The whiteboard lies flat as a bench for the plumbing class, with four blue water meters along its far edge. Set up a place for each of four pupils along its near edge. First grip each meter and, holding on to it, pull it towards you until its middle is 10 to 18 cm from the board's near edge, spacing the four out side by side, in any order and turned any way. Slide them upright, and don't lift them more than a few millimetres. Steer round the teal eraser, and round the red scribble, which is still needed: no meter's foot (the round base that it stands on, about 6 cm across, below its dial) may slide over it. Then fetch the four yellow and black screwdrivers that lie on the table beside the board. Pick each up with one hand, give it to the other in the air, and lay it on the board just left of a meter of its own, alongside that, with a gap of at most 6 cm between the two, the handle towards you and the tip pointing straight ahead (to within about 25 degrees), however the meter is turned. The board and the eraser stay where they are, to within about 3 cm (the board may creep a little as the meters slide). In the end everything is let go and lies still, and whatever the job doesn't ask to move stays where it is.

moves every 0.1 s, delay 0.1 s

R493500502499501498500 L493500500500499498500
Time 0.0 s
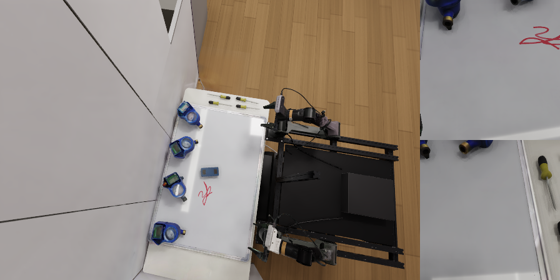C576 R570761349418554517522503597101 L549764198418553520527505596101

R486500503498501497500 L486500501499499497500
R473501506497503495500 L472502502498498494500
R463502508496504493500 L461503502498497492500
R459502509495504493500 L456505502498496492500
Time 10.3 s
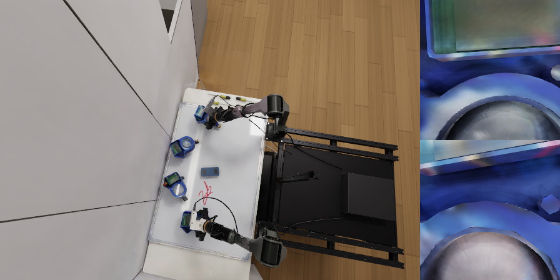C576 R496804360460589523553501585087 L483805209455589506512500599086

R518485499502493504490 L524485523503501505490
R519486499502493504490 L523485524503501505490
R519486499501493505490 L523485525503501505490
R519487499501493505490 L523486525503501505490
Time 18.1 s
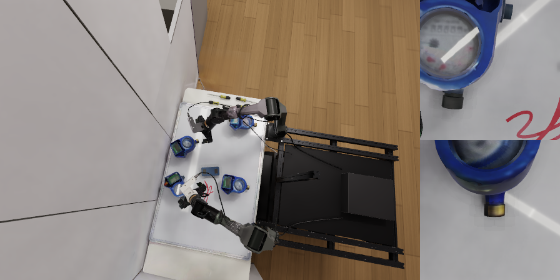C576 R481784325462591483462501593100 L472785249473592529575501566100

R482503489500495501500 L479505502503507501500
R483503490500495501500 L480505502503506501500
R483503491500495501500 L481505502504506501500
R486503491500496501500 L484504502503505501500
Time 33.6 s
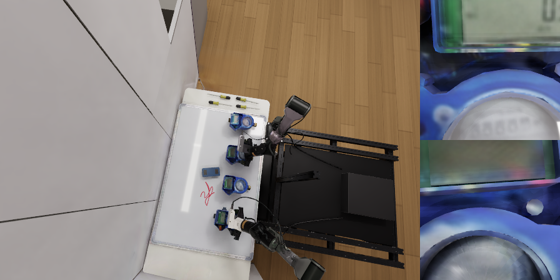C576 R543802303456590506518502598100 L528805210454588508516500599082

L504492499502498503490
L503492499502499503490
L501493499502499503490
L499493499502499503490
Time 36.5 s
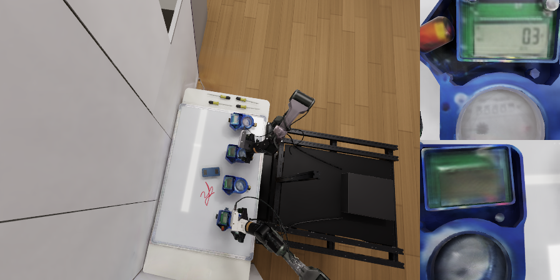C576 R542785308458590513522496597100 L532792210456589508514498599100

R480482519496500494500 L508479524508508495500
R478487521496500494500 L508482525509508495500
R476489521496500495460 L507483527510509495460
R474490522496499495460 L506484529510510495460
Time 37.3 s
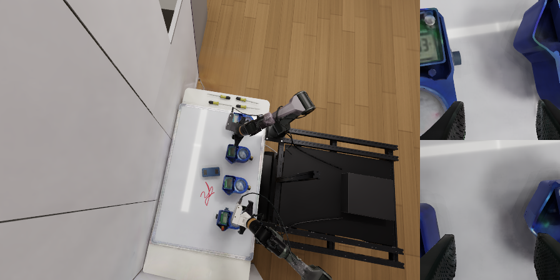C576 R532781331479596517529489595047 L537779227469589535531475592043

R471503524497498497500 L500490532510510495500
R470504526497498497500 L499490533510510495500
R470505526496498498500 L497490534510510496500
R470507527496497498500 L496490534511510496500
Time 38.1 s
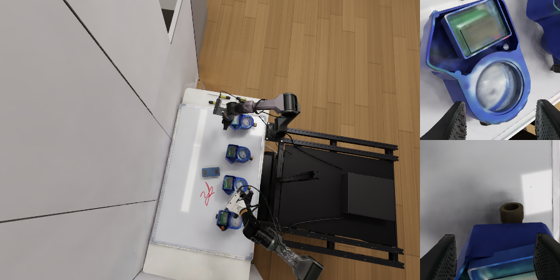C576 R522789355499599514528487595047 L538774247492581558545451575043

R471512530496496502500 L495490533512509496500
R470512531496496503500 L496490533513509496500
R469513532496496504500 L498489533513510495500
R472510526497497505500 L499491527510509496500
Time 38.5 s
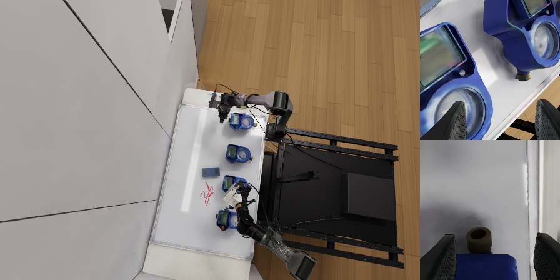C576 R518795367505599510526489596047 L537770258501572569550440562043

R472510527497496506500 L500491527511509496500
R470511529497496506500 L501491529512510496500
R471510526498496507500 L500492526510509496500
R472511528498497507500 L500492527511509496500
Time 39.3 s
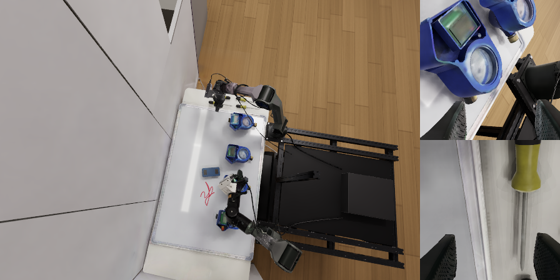C576 R513805386507600503523496597047 L536765274519553582553424537043

R478502514500497507500 L502496515506506498500
R479503514500497507500 L502496515506506498500
R480502513500498507500 L502497513505505498500
R480501511500498507500 L503498511504504498500
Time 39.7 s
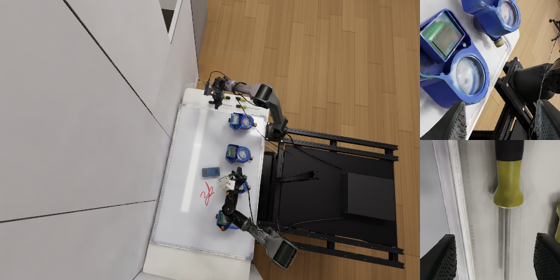C576 R512807390507600502522497598047 L535763277523548584553421531043

R480500510501498507500 L503498511504504498500
R481500509501498506500 L503499510504504498500
R481500509501498506500 L503499510504504498500
R481500509501498506500 L503499510504504498500
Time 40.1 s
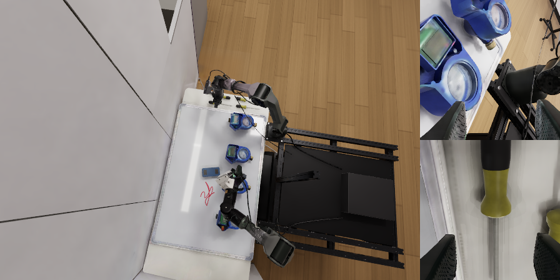C576 R511809393507600500521498598047 L535763280527544586553419525043

R481498506501498507500 L503499508503503499500
R481497503501499507500 L503499505
R482496502501499507500 L503500504
R482496502502499507500 L503500504
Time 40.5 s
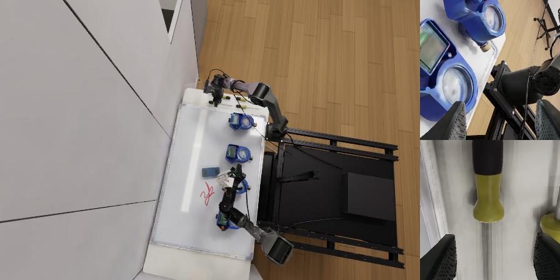C576 R511810394507600500521499598047 L535762281528542586553418523043

R482496502502499507500 L503500504
R482496502502499506500 L503500503
R484496502502499506500 L502500502
R488498501501498504500 L501500502
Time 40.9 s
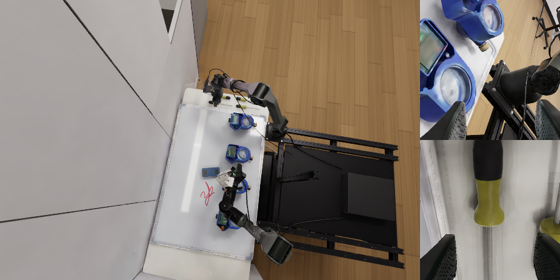C576 R510810395506600499521499598047 L536762282529542586553418522043

R492499500501499503500
R495500500
R498500500
hold
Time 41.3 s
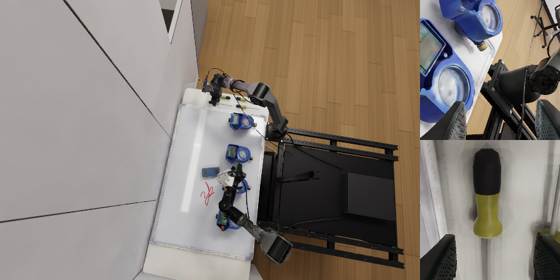C576 R507809395502600500520499598047 L536762282530541586553418521043

hold
hold
R497506497501500501500
R494513496
R495520496
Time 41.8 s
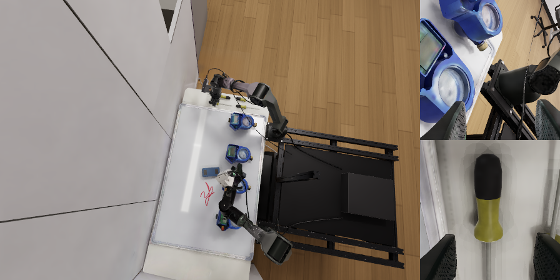C576 R506809395500600501520499598047 L536762282530541586553418521043

R500524497
R503523499
R504516499
R504513500
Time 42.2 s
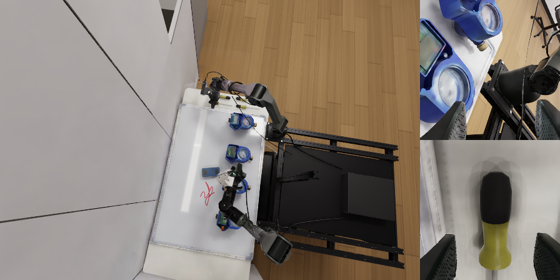C576 R504815394500600502520498598047 L536762282530541586553418521043

R504512500
R504513500
R504513499
R504513499
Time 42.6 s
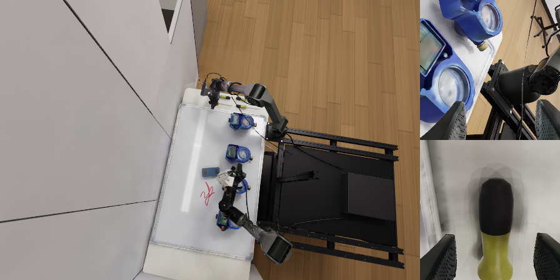C576 R504818395499600502519498598047 L536762282530541586553418521043

R505512499
R505510499
R505507499
R504505499
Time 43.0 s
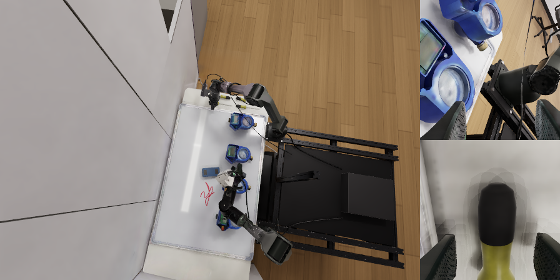C576 R504821395499600502519498598047 L536762282530541586553418521043

R504504500
R504504500
R504503499
R503502499
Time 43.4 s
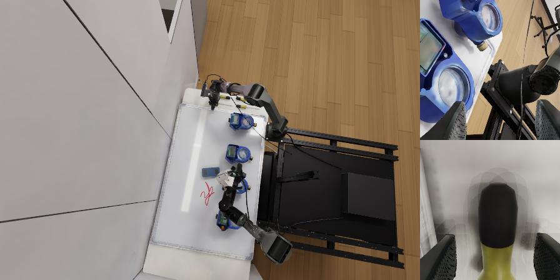C576 R504822394500600502520499598047 L536762282530541586553418521043

R502501500
hold
hold
R500500500500500500460
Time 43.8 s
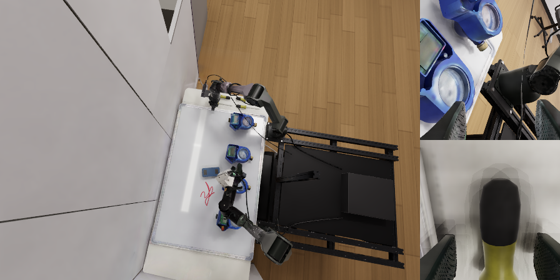C576 R505822394500600501520499598047 L536762282530541586553418521043

R500500500500500500460
R500500500500500500468
R500500500500500500482
R500500500500500500482
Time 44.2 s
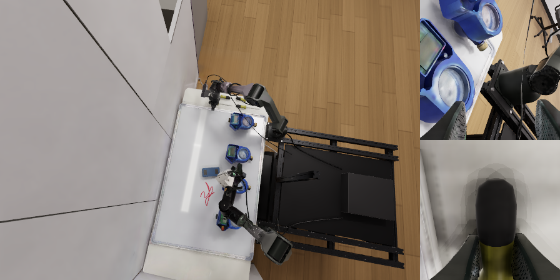C576 R505822394500600501520499598019 L536762282530541586553418521043

R500500500500500500482
R500493500
R500486500 L501500500
R500473497501498501490
R499460495501496502490
R499457487502489503490
R500461478503483503490 L501500500499500500500
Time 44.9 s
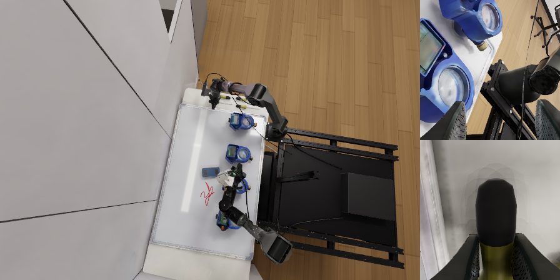C576 R505816393499600502518498598019 L536762283530541586553418521043

R501469472504478503490
R503476469504476503490
R504479470504476504490
R502479472505476505490
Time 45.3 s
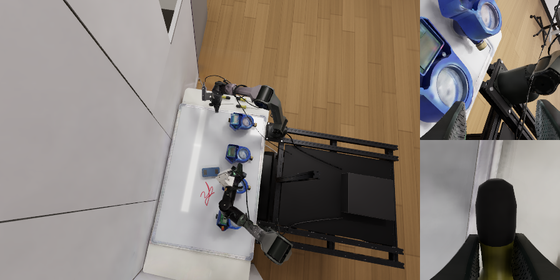C576 R506807385496600503500497600019 L536762283530541586552418521043

R500479473506476506490
R500479473506475507490
R501480473506475507490 L500500500
R501480473506476507490 L500500500499501501500
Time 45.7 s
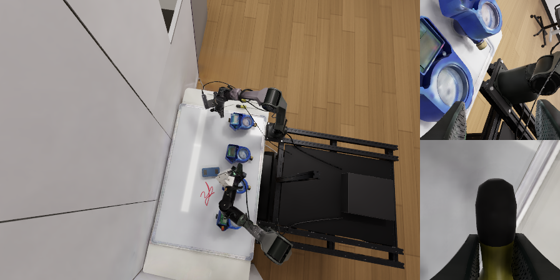C576 R508802373489599506471491595019 L537762283530542586552418522043

R501480473506476507490
R501480473506476508490 L500500500
R502480473506476508490
R502480472506476508490
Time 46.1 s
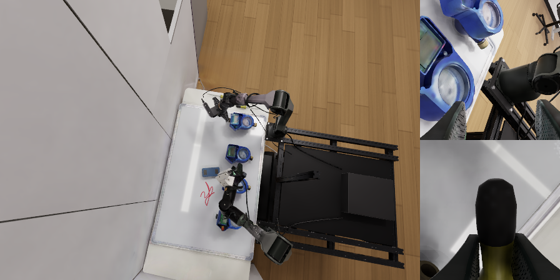C576 R510797363481598507448484584019 L536762283530543585553418522043

R502480471506476509490 L501500501
R502480471506477509490
R502480471505477509490
R502480471505477510490
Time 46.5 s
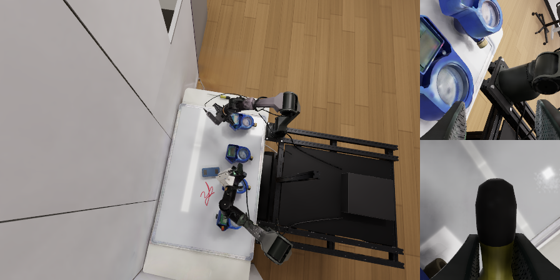C576 R512792353472596506429475566019 L537762283531543585553418522043

R503480471505477510490
R503481470505478511490
R504481470505478511490
R504481470505478511490 L501500500499500500500
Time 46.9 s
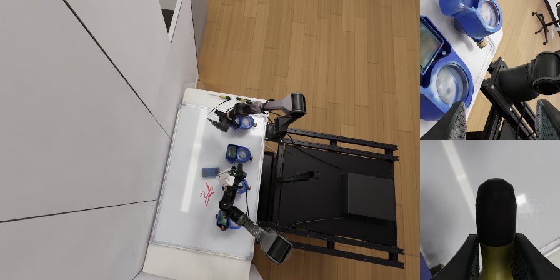C576 R515787343462593503418465545019 L537762283531543585553418522043

R504480470505478511490
R505480469505478512490
R506481469504478512490
R506482470504479512490
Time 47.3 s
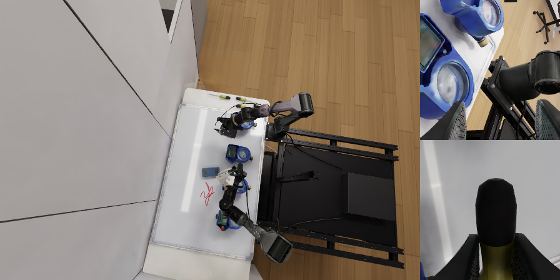C576 R518782333453588497413454521019 L537762283531543585553418523043

R506482470504479512490 L500499501
R506482470504479513490 L501499501500501500500
R507481470504479513490
R507481470504479513490
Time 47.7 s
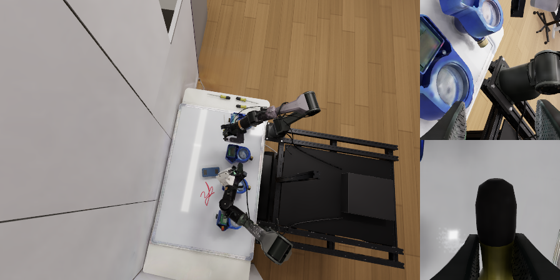C576 R522779324445583489417445497019 L537762283531543585553418523043

R507482470504479513490
R507482470504479513490
R507483472504481513490
R507483474503483512490 L501501500499501500500
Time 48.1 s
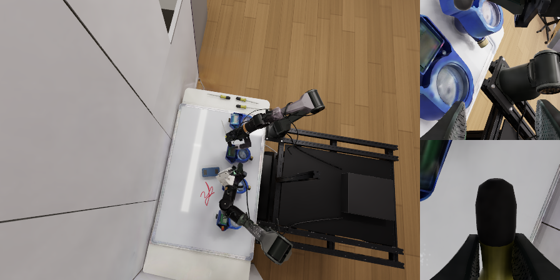C576 R526775314440577479427436475019 L537762283531543585553418523043

R506484476503484511490
R506484478503485511490
R507484478503485512490 L501501500
R507484477502485512490
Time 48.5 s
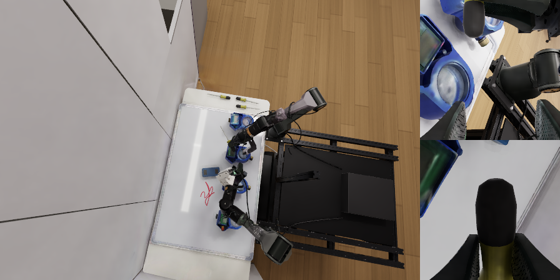C576 R529772307437572471440431460019 L537762283531544584554419523043

R507484478502485512490 L501500501
R506484480502486511490
R506485482501488510490
R504487486500491508490
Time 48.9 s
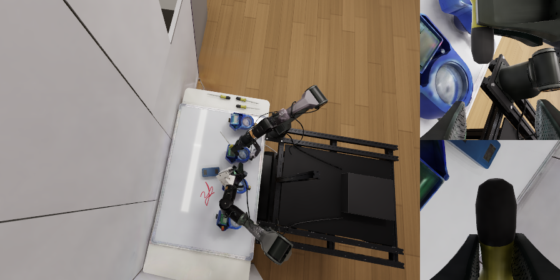C576 R532770300436567463455427448019 L537762283531544584554419523043

R503488488500493507490
R503488490500494506490
R503488490499495506490
R502489491500495506490
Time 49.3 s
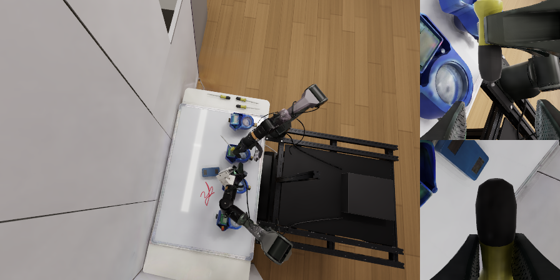C576 R534768297436564458463426444019 L537762283531544584554419523043

R502489491500495506490
R501489493500495506490
R500490495499497505490
R499491497499498504490
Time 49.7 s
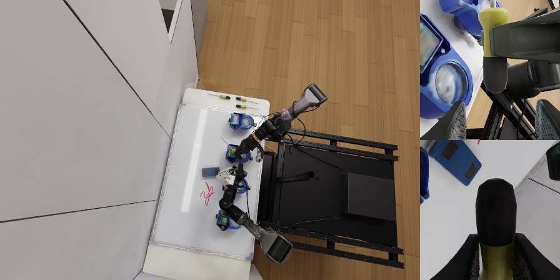C576 R535767295436563456468426441019 L537762283531544584554419523043

R499492498498499503490
R499492498498500503490
R498492498498500503490
R498492499498500503490
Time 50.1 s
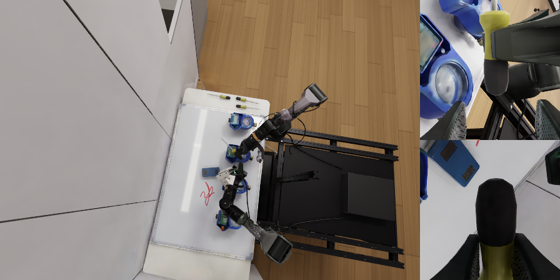C576 R535767294436562455470426441019 L537762283531544584554419523043

R498493499
R499495500
R499497499
hold
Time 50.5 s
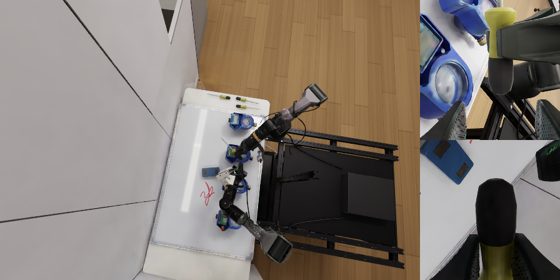C576 R535766294435560454472425441019 L537762283531544584554419523042

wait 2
L503504510501498500500
L506507518502497501500
L506508519502496501500
L504508517502496500500
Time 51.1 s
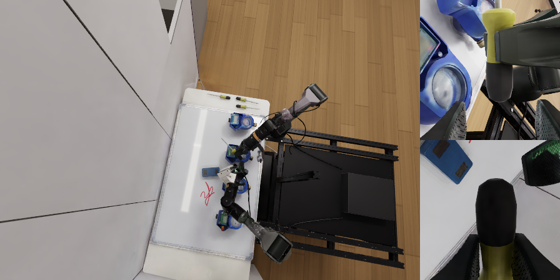C576 R535766294435560454472424441019 L539763287530544584554419523042

L503507514501497500500
L502506513
L502505510
L501505509
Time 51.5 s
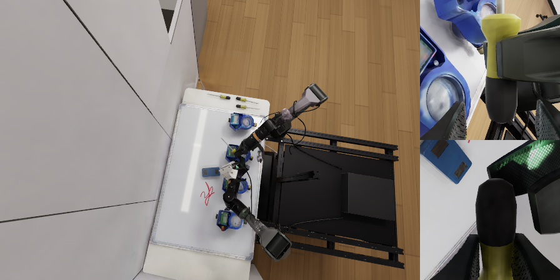C576 R535765294435560454472424441019 L541765291529544585554419523042

L501503509
L501502509
L501502509
L499500507
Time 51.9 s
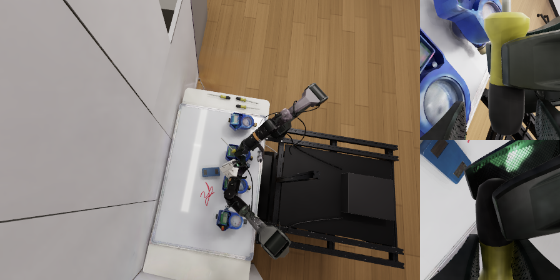C576 R535765294435560454472424441019 L542767294529544585554419524042

L498499504
L497498502
L498497502
L498498502
L498498502
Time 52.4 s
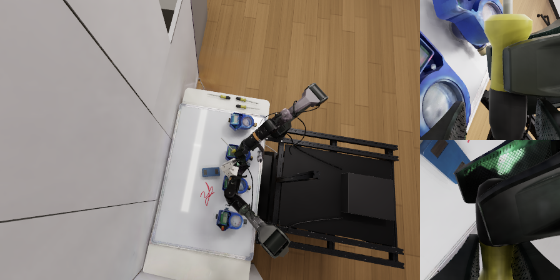C576 R535765294435560454472424441019 L542768295529544585554419524042

L498498501
hold
hold
hold
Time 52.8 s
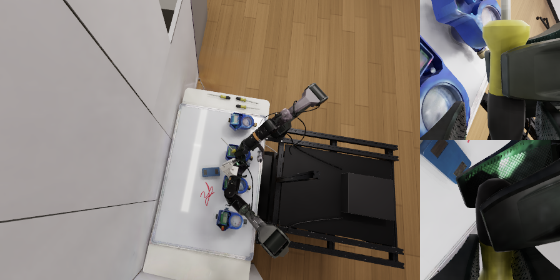C576 R535765294435560454472424441019 L541767295528543586554419523042

L500500500500500500460
L500500500500500500460
L500500500500500500474
L499501499500500500481
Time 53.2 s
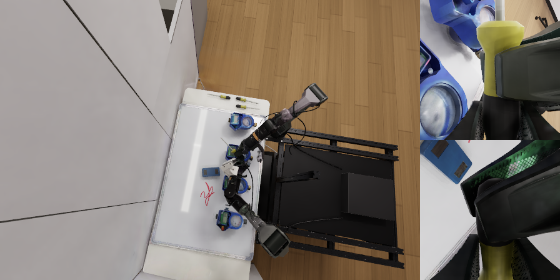C576 R535766294435560454472424441019 L542767295528543586554419523020

L499501499500500500481
L499501499500500500481
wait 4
R500500500500500500520
R500500501500500500520
R500500500500500500515
R501502501
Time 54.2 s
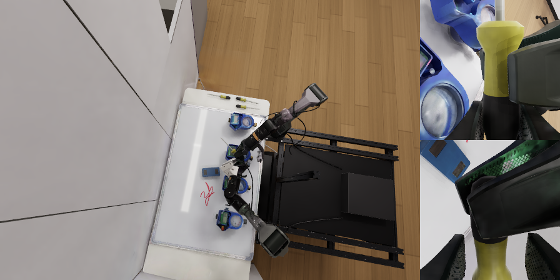C576 R535765294434560454472424442037 L542768295528543586554419523020

R501502501
R501502501
R501502500
R507496505
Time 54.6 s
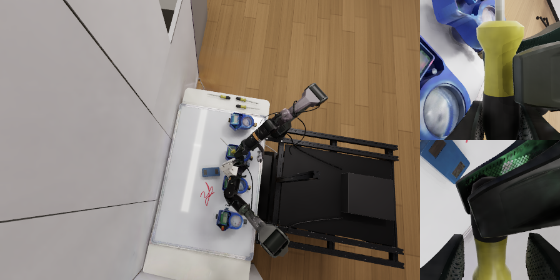C576 R535765294434559453472424442038 L541768295528543586554419523020

R512491509
R516489520500504496509
R518491528499508493509
R512497533498514489505 L497499494499499501490
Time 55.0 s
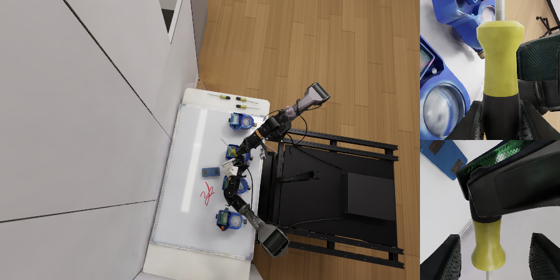C576 R538761297434559454471423443044 L541768295528543586554419523020

R506504534497517487500 L494500487499499502490
R501509532497518488500 L490501479498499504490
R500510529497516489500 L489502473497499506490
R501510529496517489500 L488503466495499508490
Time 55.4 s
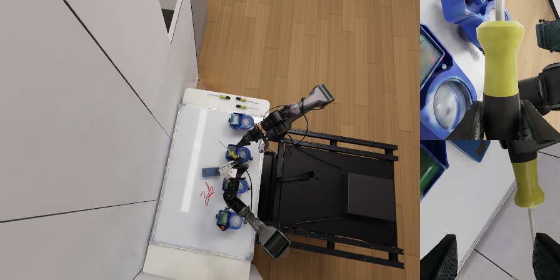C576 R540761306433564461455424452046 L540768292526544586553419525020

R501510530496518488500 L488505462494499509490
R503511530495520488500 L489507459494499509490
R503511530494521488500 L490508458494499509490
R504511531494521488500 L491509458493499509490
